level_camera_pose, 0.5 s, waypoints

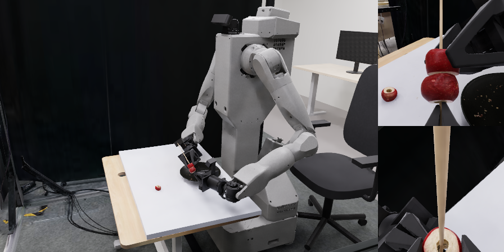R 7 650 1265, 1 5 -100, -80 59 2, 31. L 31 681 1233, -71 1 71, 71 1 71, 1. Camera 780, 0 34 94, 100 0 0
R502663566501505400420559502031 L508670558429501571571501571001

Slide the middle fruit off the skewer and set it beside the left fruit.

R489644579501505400420559502029 L508670558429500571571501571000
